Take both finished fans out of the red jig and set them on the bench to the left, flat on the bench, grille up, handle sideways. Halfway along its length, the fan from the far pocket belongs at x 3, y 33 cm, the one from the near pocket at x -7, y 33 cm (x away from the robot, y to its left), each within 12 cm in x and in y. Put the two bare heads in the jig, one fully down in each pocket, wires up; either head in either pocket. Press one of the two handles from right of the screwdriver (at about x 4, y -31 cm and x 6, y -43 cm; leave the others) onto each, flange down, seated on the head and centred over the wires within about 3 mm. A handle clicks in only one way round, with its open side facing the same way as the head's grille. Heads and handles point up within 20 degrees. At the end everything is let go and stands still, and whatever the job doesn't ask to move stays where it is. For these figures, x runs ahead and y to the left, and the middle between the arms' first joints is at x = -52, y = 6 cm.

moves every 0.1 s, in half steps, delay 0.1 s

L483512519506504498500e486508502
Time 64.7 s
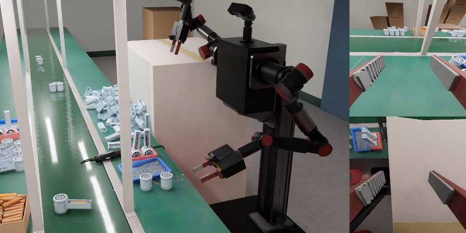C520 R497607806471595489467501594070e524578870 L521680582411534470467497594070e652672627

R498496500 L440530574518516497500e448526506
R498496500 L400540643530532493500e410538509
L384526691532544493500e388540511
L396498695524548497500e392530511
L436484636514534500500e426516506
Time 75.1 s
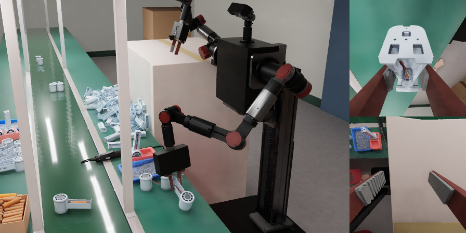C520 R497607807471595489467501594070e524578870 L502708605515598486586494550026e556648594

L504522500470508489490
L502522502470508491490
L502522502470508491490
L502520502470508489490e486502574
L500520500470508489490e487502584
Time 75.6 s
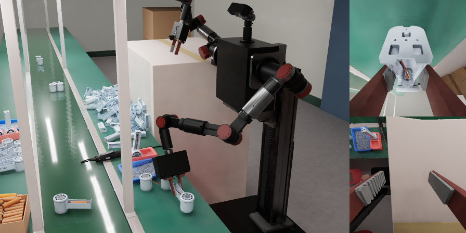C520 R497607807471595489467501594070e524578870 L503714605522588457589499545026e550647607

L500516502480504493490
L498512504492502498490
L498508502
L500504500e510512516
L500502500500500500520e510514514
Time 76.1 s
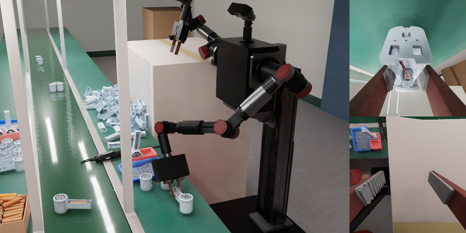C520 R497607807471595489467501594070e524578870 L502718605524581446591501542026e548647618

L502502502500500500520
L500500500500500500515
L500500500
L500500500
hold
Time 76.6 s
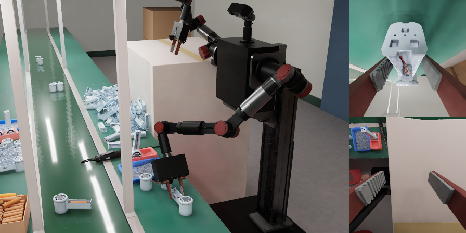C520 R497607807471595489467501594070e524578870 L503718605525581446591501542045e549648620

hold
L500490500
L500478500
L500474500
L500474500
L498476500514506508500
L498480500526512515500e542544451
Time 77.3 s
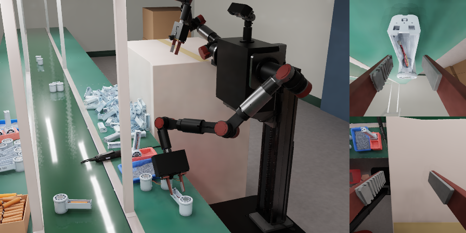C520 R497607807471595489467501594070e524578870 L502712605522582448591501541045e550648617

L498482498525510517500e541540455
L498482500526508515500
L494480500528512515500
L492480500527512517500
L490480498527510517500
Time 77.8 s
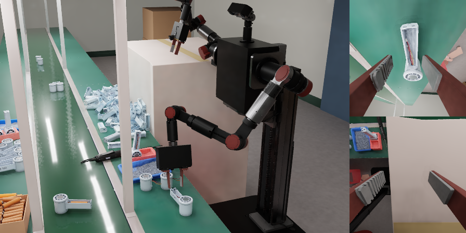C520 R497607807471595489467501594070e524578870 L500706606504595469595506532045e559656605

L488480498528510515500
L488480500526510515500
L486480500526510515500
L492490500514506508500
hold
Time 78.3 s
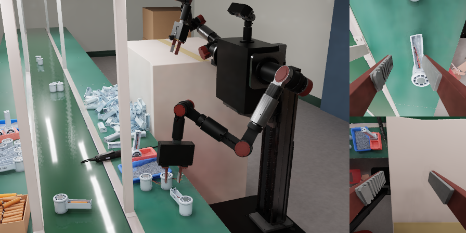C520 R497607807471595489467501594070e524578870 L497700605488599493596513525045e565659597

hold
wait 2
L492502512504500502500e498500504
L471506545512504504500e492500516
L447510590524508509500e481498533
L428508632534508513500e477496547
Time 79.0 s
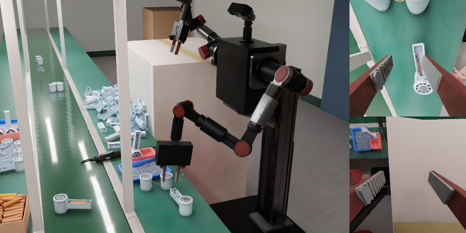C520 R497607807471595489467501594070e524578870 L493702613486599500596514524045e564659599

L413500661541508517500e470492557
L410486685547510519500e468488565
L414470699549508518500e468482571
L420454700549504518500e468478573
L430442688548502515500e474478569
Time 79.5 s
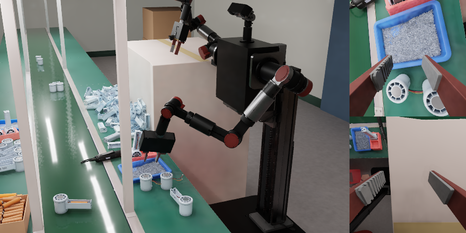C520 R497607807471595489467501594070e524578870 L470699660471586542595520524045e557656615

L443440666544500511500e478476563
L458442637538498509500e484480552
L471454599528498507500e491486538
L484472558516498504500e495490522
L495488520506498502500e500498508
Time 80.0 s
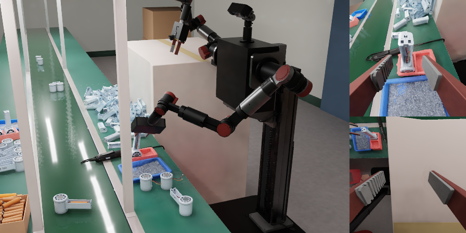C520 R497607807471595489467501594070e524578870 L457685697463564567593519532045e552651629

hold
hold
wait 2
L496510504
L494520508500498498500
L494518512
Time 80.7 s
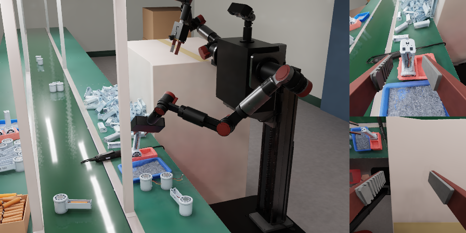C520 R497607807471595489467501594070e524578870 L456686699463563568592519533045e552650630

L494518514500498498500
L492516514
L490514514502498498500
L490514516
L491512518
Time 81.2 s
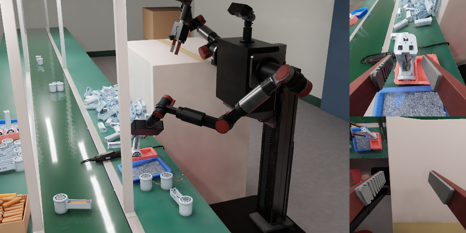C520 R497607807471595489467501594070e524578870 L454691702463564567592517535045e550648633

L491512518e486482498
L492512516e484480498
L492508510
L496504506
L498502502500500500460
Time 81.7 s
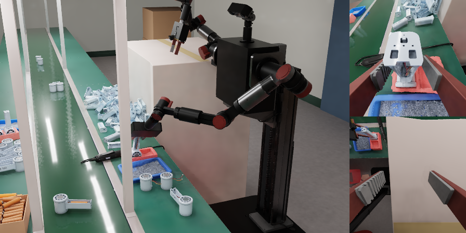C520 R497607807471595489467501594070e524578870 L452695706463564568592516535045e548644634

L500500502500500500460
L500498500500500500465
L500500500500500500474
L500500500500500500474
L500498500500500500474
L500490500
L500480500
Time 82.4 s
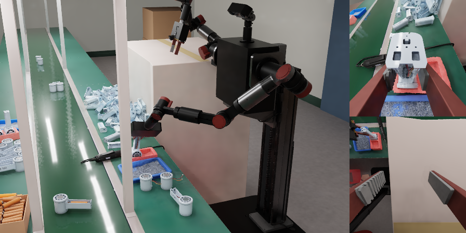C520 R497607807471595489467501594070e524578870 L452694706463564567592517535026e548644634

L500476500
L500476500
L498476500e494496484
L498474498496500504490e495498482
L498474496488494510490
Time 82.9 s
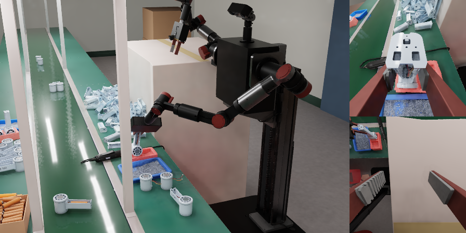C520 R497607807471595489467501594070e524578870 L452688707463564567592517535026e547644633

L498478498484488512490
L498480498482488511490
L498478496482490513490
L496478496482490513490
L496478496482488513490
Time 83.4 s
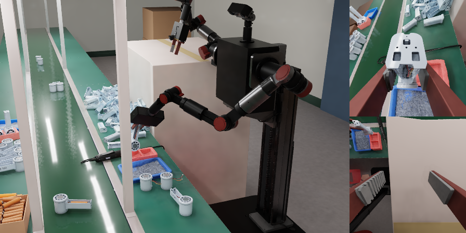C520 R497607807471595489467501594070e524578870 L451681705449569552585532541026e549647633

L496476496484488514490
L494476494484490514490e500498512
L494476494482490511490
L492476494482490511490
L492476494484490514490
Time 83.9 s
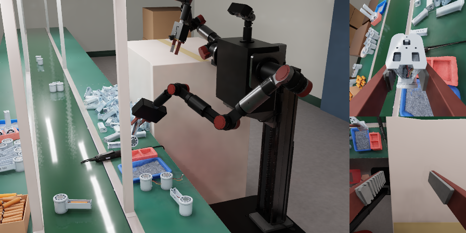C520 R497607807471595489467501594070e524578870 L450675704437569534576548543027e550647637

L492478492484488514490
L492476492484488512490e507496534
L492476492484490512490e509496536
L496488498492496506490
hold
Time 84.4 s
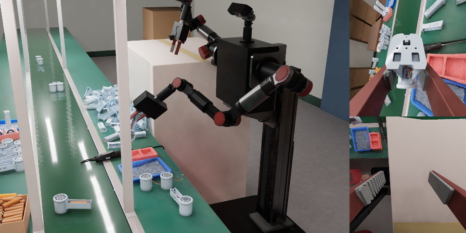C520 R497607807471595489467501594070e524578870 L447669702427566518566562543027e551646643

hold
hold
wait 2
L503512476492498500490e502506494
L509546416470496497490e511524476
L525584343446494492490e521546453
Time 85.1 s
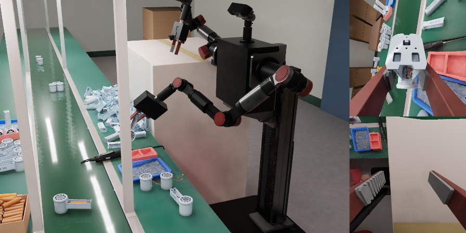C520 R497607807471595489467501594070e524578870 L448671697427567513566565539027e552648642

L549604283428490488490e534562433
L578602248419490479490e546568421
L606584243415488471490e557564416
L621558262421488470490e560556420
L622532300433490470490e560546428
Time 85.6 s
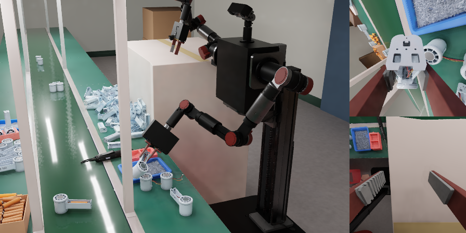C520 R497607807471595489467501594070e524578870 L468694636441568457577563495027e562662625

L605514353449490474490e548532443
L565506414470492485490e529516467
L523502469490498494490e512506486
L504500494
hold
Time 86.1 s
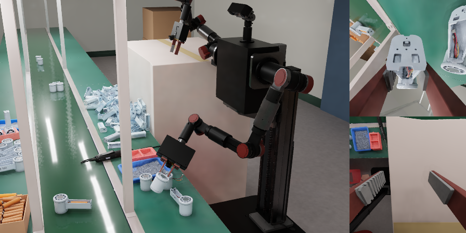C520 R497607807471595489467501594070e524578870 L486697609455559433587546481027e571669614

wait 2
L496508498500498494490
L490518494502498488490
L488518494502498488490e497500532
L488518494502498488490e497502540
L490520496502496486490
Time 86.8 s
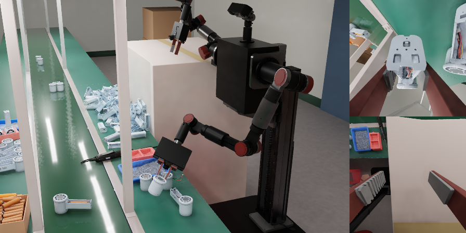C520 R497607807471595489467501594070e524578870 L484700607460563433590539483027e570668617

L490520494502496486490
L490518494502498486490
L490518496502498486490e481486523
L490520496502498484490e481484525
L492520498502498484490
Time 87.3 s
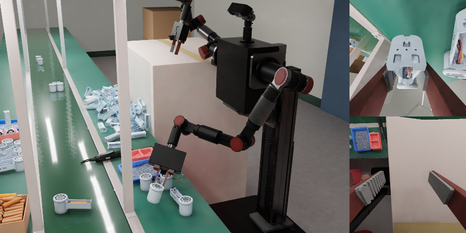C520 R497607807471595489467501594070e524578870 L482707606472570434596525486027e565664623

L494520498502496486490
L494520498502496484490
L494520498502498484490
L494520498502498484490
L496522498502496484490
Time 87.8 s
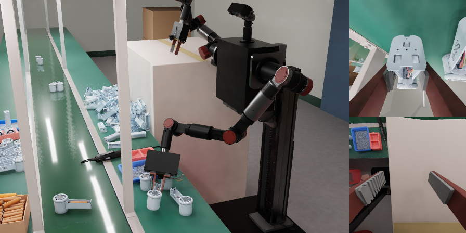C520 R497607807471595489467501594070e524578870 L481713605485575435599510489027e558658627

L496520500502496484490
L498514500502498490490
L498508500502500496490
L500508500
L500504500
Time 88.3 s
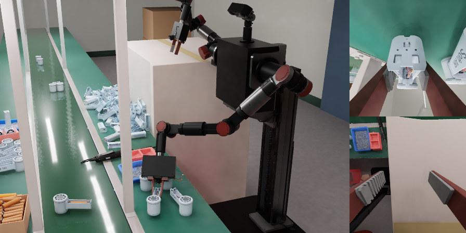C520 R497607807471595489467501594070e524578870 L481718605494577437600500491027e552651630

L500502500500500500520
L500500500500500500520
L500500500500500500516
hold
hold
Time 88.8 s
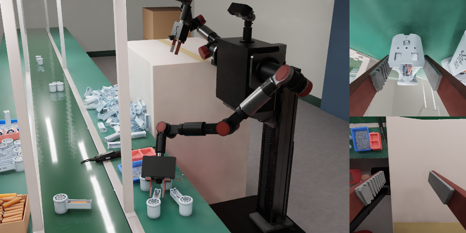C520 R497607807471595489467501594070e524578870 L481718605494577437600500491046e552651630

hold
hold
L500488500500500500524
L500478500500500500524
L500476500500500500514
L500474500
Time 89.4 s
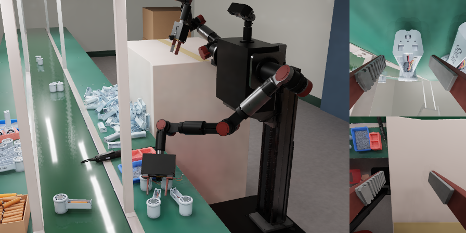C520 R497607807471595489467501594070e524578870 L481715605494577437600500491069e552651629

L500480500514506496500
L500484498526512493500
L502486494528512493500
L502486494530512493500
L502484492530512493500
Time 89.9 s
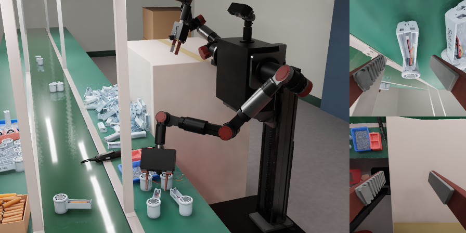C520 R497607807471595489467501594070e524578870 L481709605493588453598498482070e553653623

L502484490530514493500
L502484488530514493500
L502484486530512493500
L500490490516506496500
L500496496
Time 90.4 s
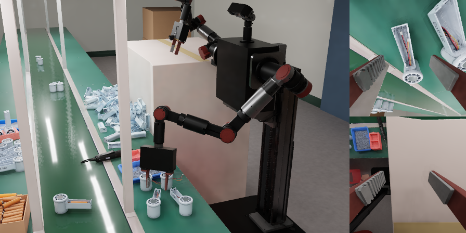C520 R497607807471595489467501594070e524578870 L481705602495598479595498469070e553651614

hold
hold
hold
L498500510502504500500e500500498
L493494532504514500500e496496494
L488490560508526500500e494492488
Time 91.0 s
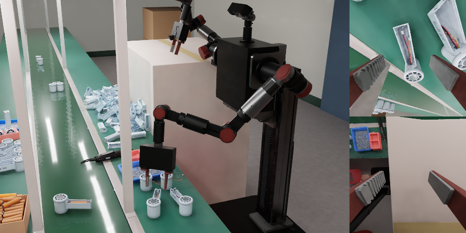C520 R497607807471595489467501594070e524578870 L481705604494598481594499467070e552650613

L493490582512536498500e492488484
L505490596514544494500e491486482
L519494601512546492500e489484482
L533498595512544490500e491484482
L544504579510540488500e492486484
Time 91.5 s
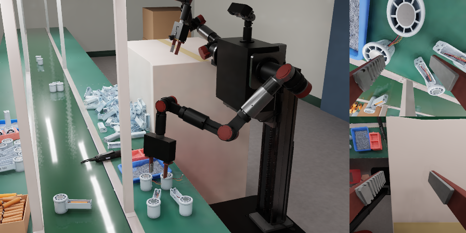C520 R497607807471595489467501594070e524578870 L483703628494600495576501435070e550648609

L540506559506530488500e492488490
L527504533504518492500e494492496
L510500510502508498500e498498498
hold
hold
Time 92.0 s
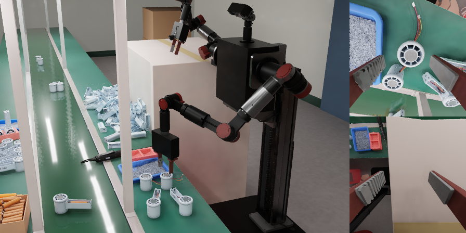C520 R497607807471595489467501594070e524578870 L489704639500600501561500421070e549646607

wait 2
L502514498e504504500
L506538492e512516496
L508544490e514518494
L504522496e506508498
L500504500
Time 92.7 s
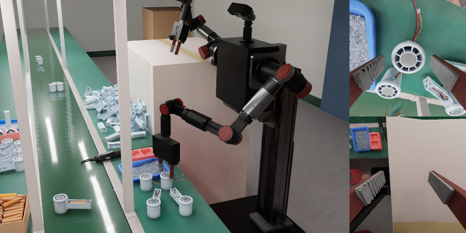C520 R497607807471595489467501594070e524578870 L490709638500600501561500421070e551648606

hold
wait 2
L500508500
L502514500
L502516500
L500518500
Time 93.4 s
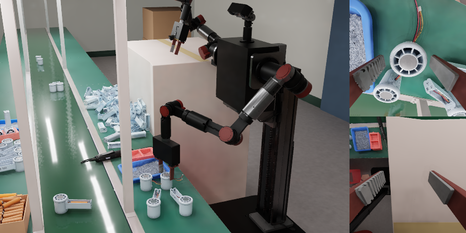C520 R497607807471595489467501594070e524578870 L490711638500600501561501421070e552649606

L500518500e508514516
L500518502e507516518
L502514502
L502508500
L500504500500500500460
